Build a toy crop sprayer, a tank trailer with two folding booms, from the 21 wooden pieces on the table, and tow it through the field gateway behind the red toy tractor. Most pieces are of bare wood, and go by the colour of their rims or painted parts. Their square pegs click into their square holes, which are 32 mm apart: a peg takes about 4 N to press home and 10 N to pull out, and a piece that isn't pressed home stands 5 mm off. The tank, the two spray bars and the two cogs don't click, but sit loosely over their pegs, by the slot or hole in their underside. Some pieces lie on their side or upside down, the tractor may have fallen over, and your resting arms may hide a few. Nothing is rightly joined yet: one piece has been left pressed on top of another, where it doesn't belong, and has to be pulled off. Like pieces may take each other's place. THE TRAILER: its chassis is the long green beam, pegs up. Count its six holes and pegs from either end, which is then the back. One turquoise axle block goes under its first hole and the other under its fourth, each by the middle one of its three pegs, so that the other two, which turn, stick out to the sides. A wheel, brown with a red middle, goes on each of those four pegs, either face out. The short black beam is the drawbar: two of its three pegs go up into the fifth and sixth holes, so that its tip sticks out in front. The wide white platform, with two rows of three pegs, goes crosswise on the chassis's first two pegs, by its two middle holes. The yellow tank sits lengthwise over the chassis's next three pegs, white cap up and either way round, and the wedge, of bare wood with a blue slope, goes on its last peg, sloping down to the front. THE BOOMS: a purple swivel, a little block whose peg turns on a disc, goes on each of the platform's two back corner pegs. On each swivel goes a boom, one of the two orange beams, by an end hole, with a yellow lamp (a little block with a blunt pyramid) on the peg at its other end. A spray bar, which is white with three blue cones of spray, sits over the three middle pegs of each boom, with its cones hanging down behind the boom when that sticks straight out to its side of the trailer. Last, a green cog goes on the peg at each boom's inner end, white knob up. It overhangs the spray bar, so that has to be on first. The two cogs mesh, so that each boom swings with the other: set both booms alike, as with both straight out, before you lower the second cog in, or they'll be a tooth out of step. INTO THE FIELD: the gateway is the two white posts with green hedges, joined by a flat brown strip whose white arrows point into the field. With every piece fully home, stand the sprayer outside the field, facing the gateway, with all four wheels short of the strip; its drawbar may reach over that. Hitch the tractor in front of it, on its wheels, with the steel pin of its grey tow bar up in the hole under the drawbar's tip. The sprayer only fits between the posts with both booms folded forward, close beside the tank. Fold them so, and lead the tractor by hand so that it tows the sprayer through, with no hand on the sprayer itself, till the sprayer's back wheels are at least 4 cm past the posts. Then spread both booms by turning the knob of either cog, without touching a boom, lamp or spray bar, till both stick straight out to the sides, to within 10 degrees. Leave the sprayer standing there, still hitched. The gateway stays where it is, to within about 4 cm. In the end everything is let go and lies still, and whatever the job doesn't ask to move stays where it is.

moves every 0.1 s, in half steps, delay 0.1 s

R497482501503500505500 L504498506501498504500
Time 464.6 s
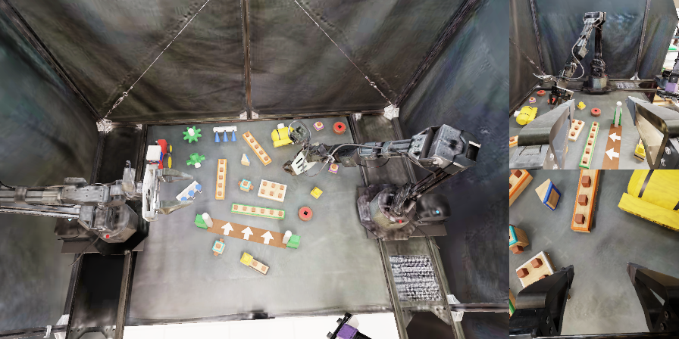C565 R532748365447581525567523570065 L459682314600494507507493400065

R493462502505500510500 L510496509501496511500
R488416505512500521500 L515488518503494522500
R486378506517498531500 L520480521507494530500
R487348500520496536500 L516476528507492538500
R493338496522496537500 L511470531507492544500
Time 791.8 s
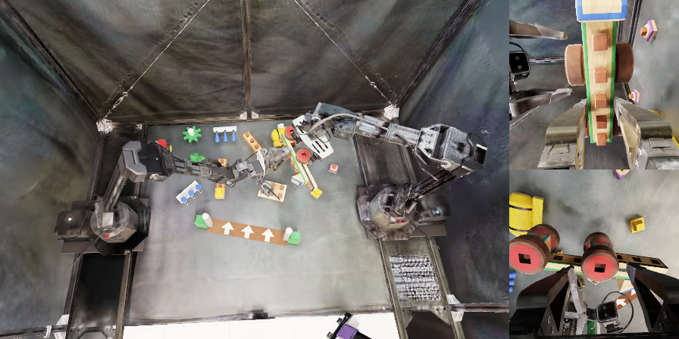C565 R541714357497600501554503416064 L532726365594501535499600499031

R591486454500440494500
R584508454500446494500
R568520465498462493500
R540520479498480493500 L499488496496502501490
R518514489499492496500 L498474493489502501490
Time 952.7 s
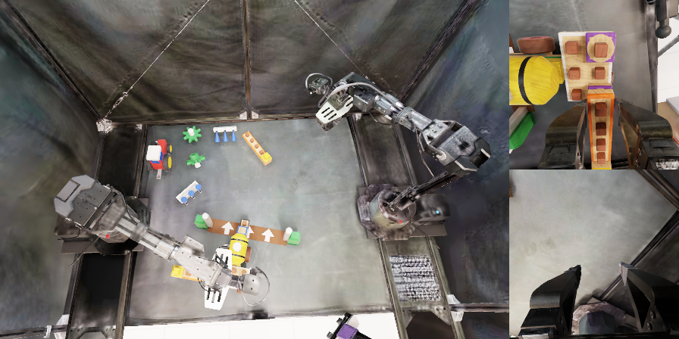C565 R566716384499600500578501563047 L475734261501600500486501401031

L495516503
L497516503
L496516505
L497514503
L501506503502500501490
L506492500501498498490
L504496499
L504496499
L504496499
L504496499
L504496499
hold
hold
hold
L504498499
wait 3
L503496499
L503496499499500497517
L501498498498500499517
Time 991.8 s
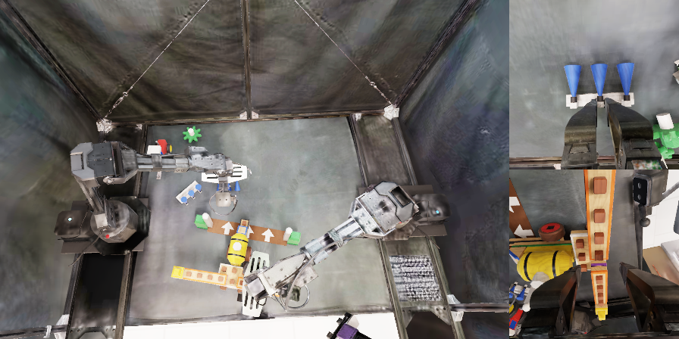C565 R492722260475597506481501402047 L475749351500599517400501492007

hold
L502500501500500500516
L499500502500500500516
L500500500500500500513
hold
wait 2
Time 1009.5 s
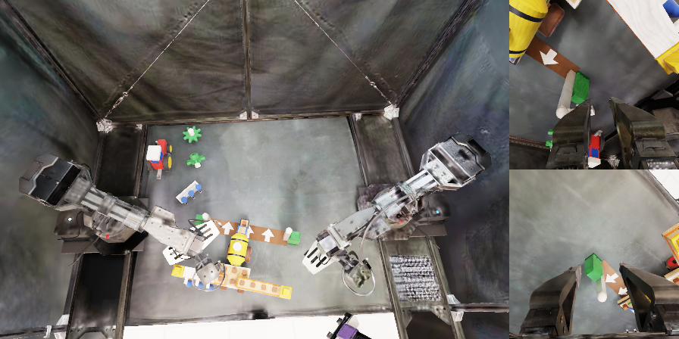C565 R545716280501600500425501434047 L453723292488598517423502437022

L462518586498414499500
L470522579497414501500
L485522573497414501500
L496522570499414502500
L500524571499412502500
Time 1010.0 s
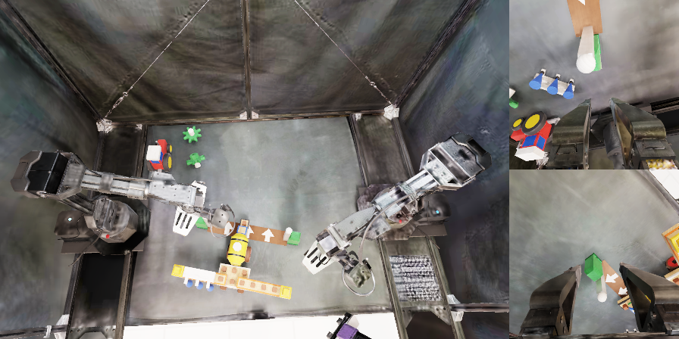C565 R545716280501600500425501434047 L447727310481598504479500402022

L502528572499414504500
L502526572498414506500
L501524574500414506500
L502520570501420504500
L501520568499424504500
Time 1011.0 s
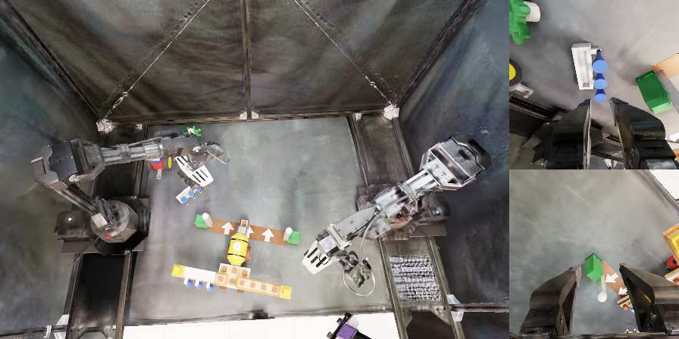C565 R545716280501600500425501434047 L446734336482597483572501430022

L506502500
L508500502
L508500502
L506500502
hold
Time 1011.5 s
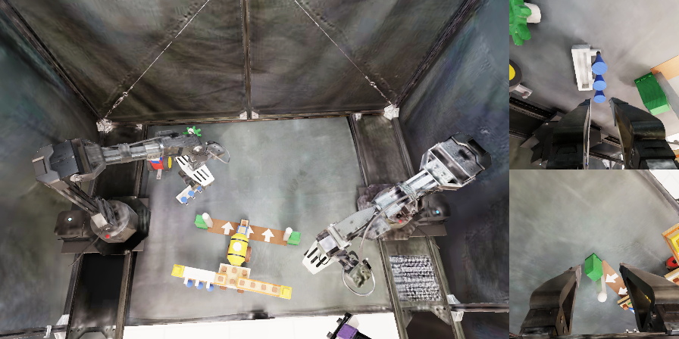C565 R545716280501600500425501434047 L447734336482597483573501431022

hold
hold
hold
L500500500500500500525
L500500500500500500525
L499500502500500500514
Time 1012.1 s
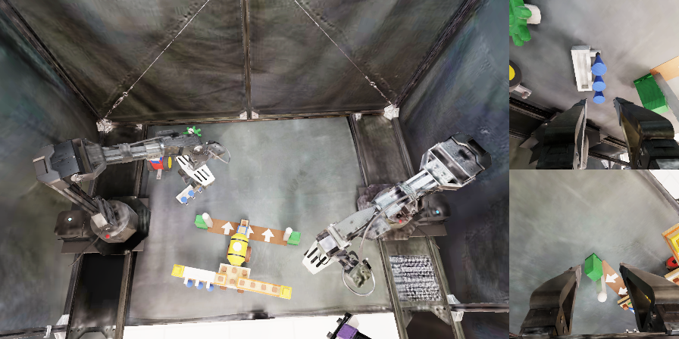C565 R545716280501600500425501434047 L447734336482597483573501432039

hold
hold
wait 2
L497514497
L494528494
L487552487
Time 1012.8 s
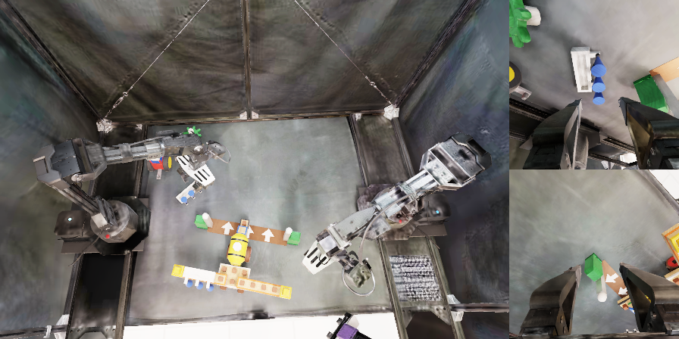C565 R545716280501600500425501434047 L448735336483597483573501432047

L479570481
L480564483
L482552484
L486532485
L489518488
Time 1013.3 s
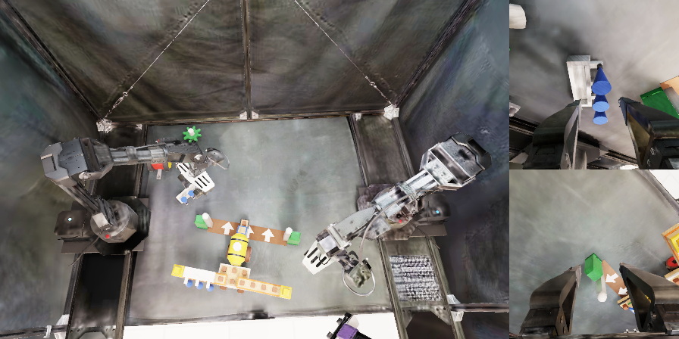C565 R545716280501600500425501434047 L446746335483597483574501433047

L491510489
L489506488
L491504489
L491504489
L492504491
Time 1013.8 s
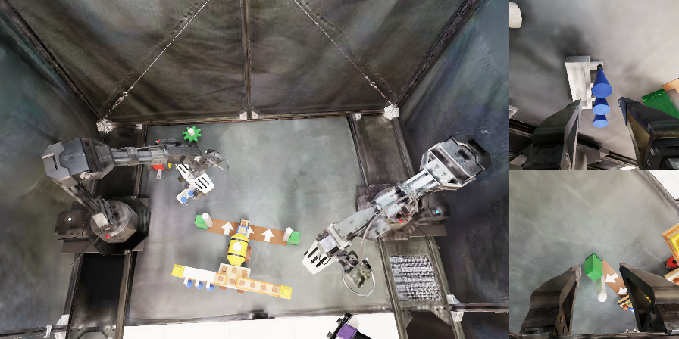C565 R545716280501600500425501434047 L445747335483597483574501432047

L497502497
hold
hold
hold
hold
L500500500500502500460
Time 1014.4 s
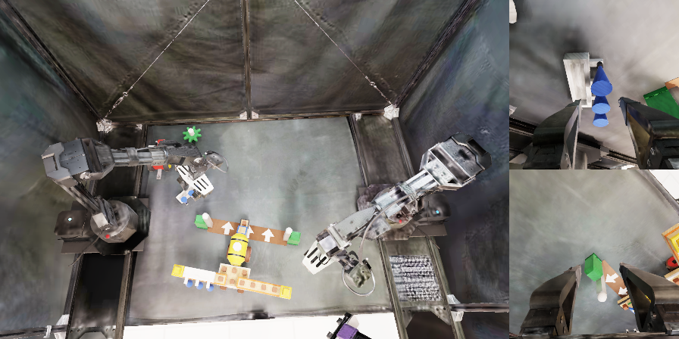C565 R545716280501600500425501434047 L444748334482597483573502432047

L502500501500500500460
L503500499500502500467
L500500500500500500482
L500500500500500500482
L500500500500500500482
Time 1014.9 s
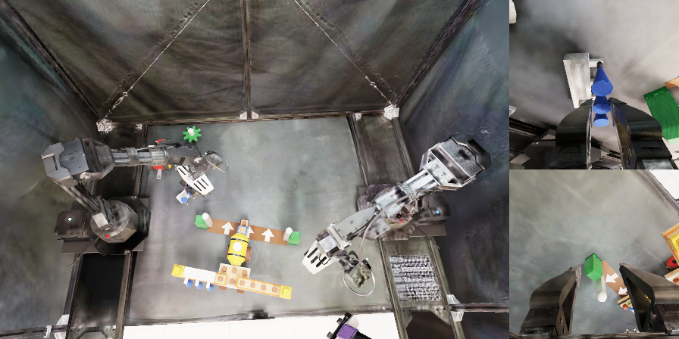C565 R545716280501600500425501434047 L444748334482597483573501432018

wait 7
R501500498500500500517 L500486500
R502502501500500500518 L502472501
R502502501500500500510 L506442502501500496490
L513418504504500493490
L548428495510512468490
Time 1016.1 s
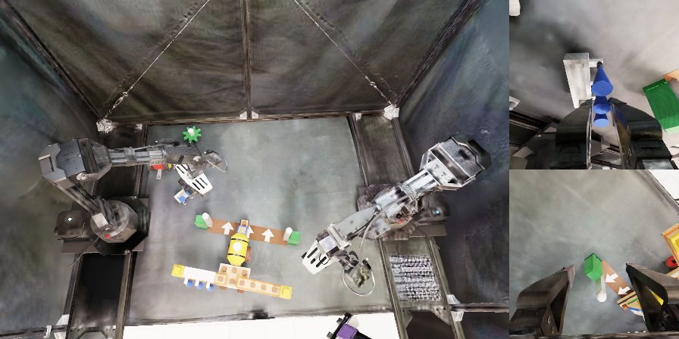C565 R545716280501600500425501434063 L444743333481597482572502431018

L583448483518524445490
L608468472523532430490
L608482466524534426490
R491504503496510505500 L606476465525532424490
R479506506495518509500 L602466464525530424490
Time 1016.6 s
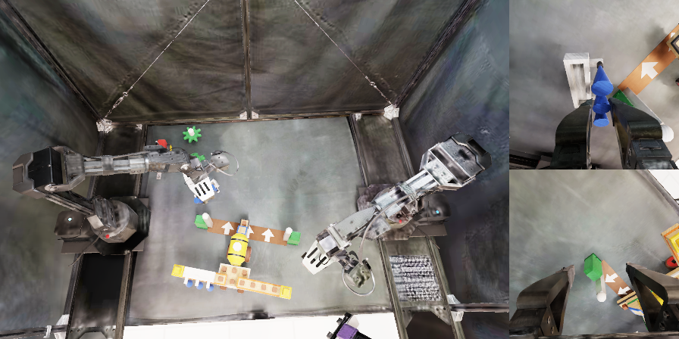C565 R545716280500600500425500434063 L461735328520598496554485417018

R457510509488536519500 L597446460525528422490
R439512514483552528500 L588434457527526423490
R424508522474564534500 L576416455528524421490
R419506524469570536500 L563406453528522421490
R417500530465570537500 L548392457528518421490
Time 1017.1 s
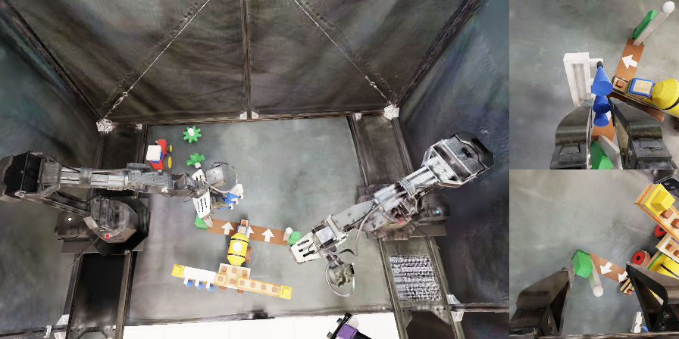C565 R534719282481598491409479465063 L479723318570571504523482404018

R418494532462570538500 L532386460528514421490
R422484540460568540500 L513386466526510426490
R423480542458566539500 L499390470522506432490
R429470544454564540500 L491414482515502448490
R434466548450562538500 L489436490510500463490
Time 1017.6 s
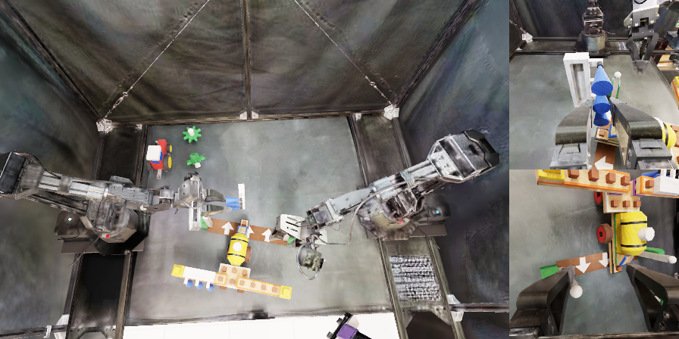C565 R518718290448584483416452525063 L483701310597524505506494400018

R443458553447558540500 L494464498504500480490
R448454557445556541500 L498484499503500490490
R457446562440554542500 L501494503
R463440562440550544500 L501494504
R475436565437546545500
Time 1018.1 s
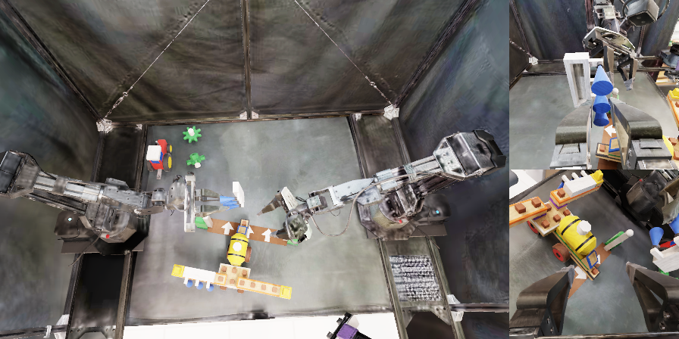C565 R507710300419557483453456576063 L482696309599513505505497400018

R482434568435542546500
R494432563437534545500
R502434559443526545500
R507450544457518535500
R507460532469512526500
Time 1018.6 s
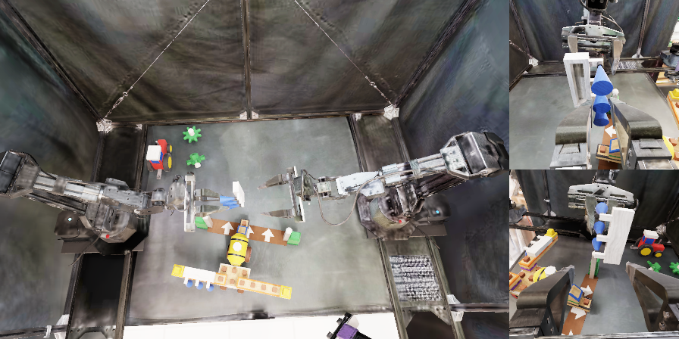C565 R504697313403521491488490599063 L482695309599512505505498400018

R505480518485506514500
R501492509494502506500
R500500506
R499500504
R499498504
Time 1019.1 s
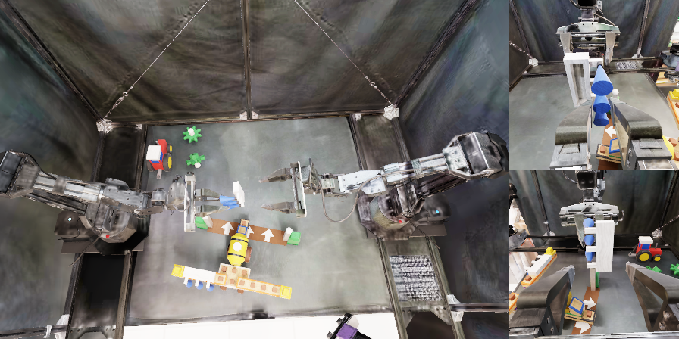C565 R505693315401513492492499600063 L482695309599512505505498400018

hold
hold
hold
hold
R499504502
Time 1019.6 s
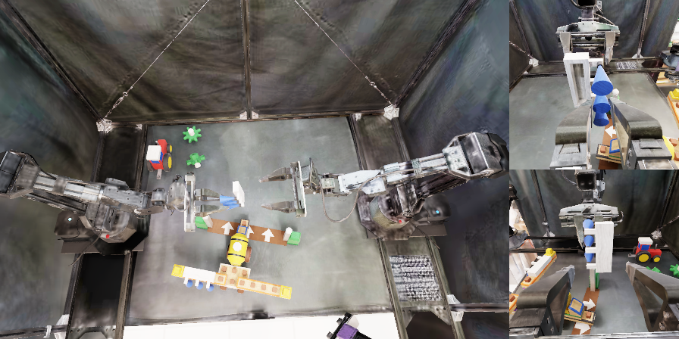C565 R505693315401512493492499600064 L482695309599512505505498400018

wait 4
R490504499
R478504495
R458504493
R442498492
R434494491
R432492489
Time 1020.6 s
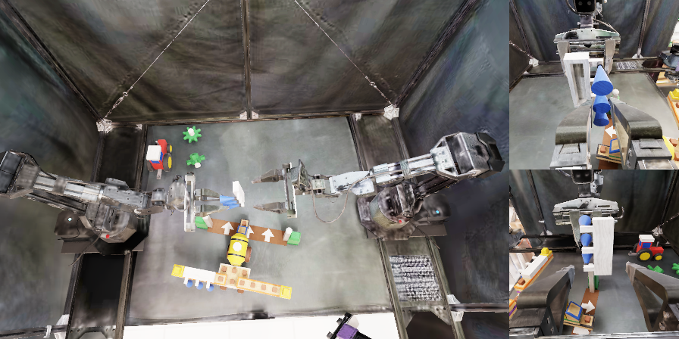C565 R498696316401514494493500600064 L482695309599512505505498400018

R447490489
R458490488
R477484488
R487484489
R493482489
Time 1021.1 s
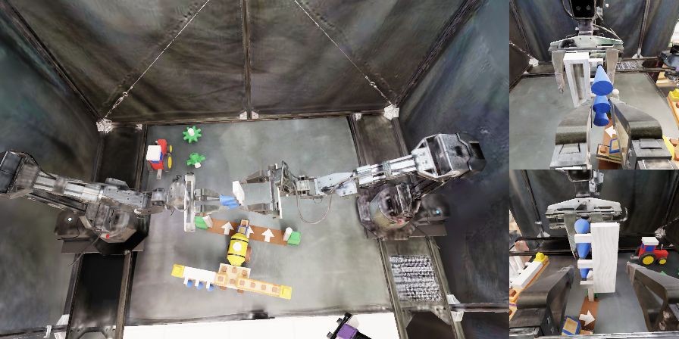C565 R489698316401514494494500600064 L482695309599512505505498400018

R495482490
R495482488
R495484490
R497488491
R498492493
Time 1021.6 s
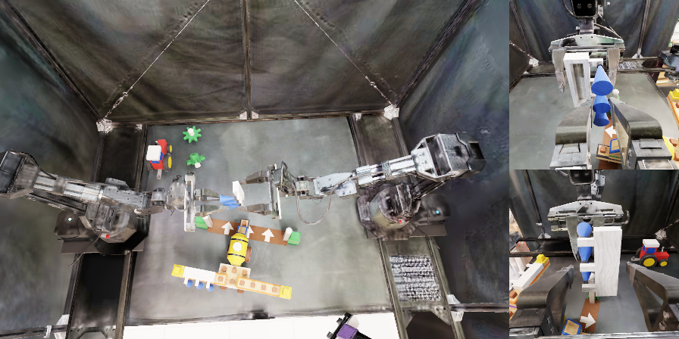C565 R489697315401513493493500600064 L482695309599512505505498400018

R499494497
R500496500
hold
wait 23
R500500500501502498460
R500502500501500498460
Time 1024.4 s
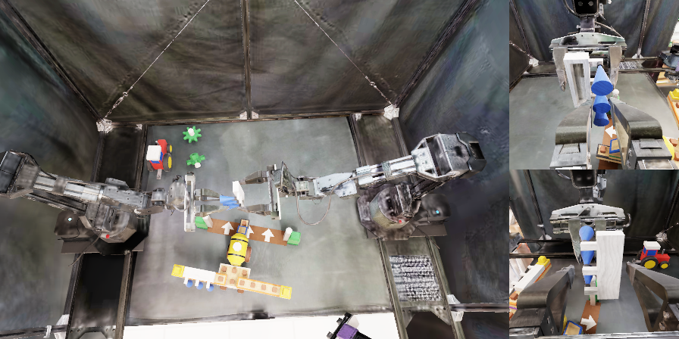C565 R488696314401512493493500600057 L482695309599512505505498400018

R501498498500500500460
R501500498500500500460
R501500498500500500460
R501500498500500500460
hold
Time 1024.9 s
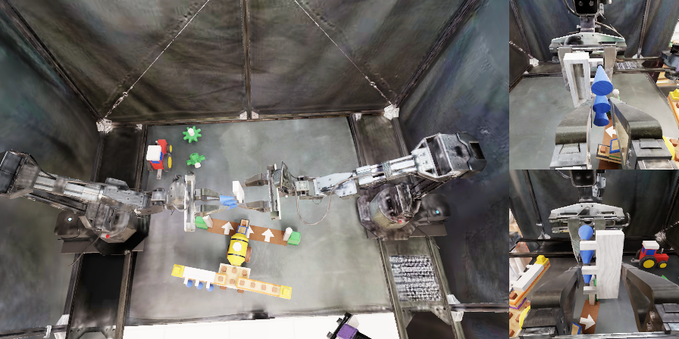C565 R489696315401513493493499600046 L482695309599512505506498400018

hold
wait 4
L501502498498500499520
L501502498500500500520
L500504500499500502516
hold
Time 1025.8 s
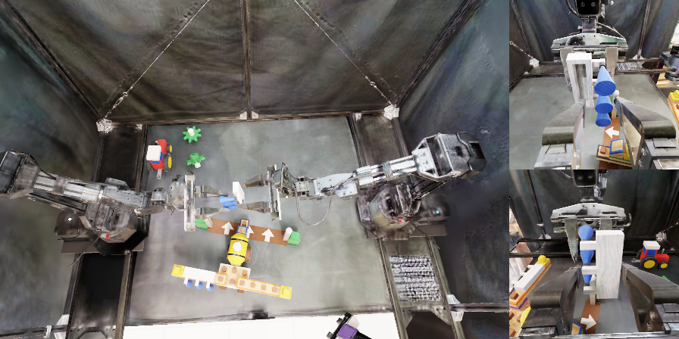C565 R489696314401513493493499600046 L482695309599511505506497400036

hold
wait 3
R499502504
L485496499
L473494498
L446494497
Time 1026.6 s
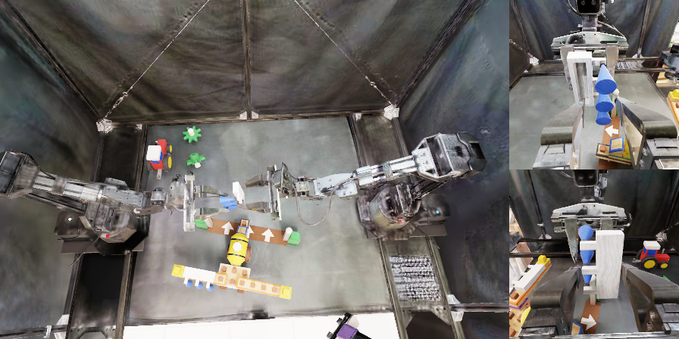C565 R489696314401513493493499600046 L481695309599512506506497400036

L424498494
L421506489494508513500
L427516485488514523500
R499504489496498492490 L433528485488516536500
R500506479494496487490 L435534487491516541500
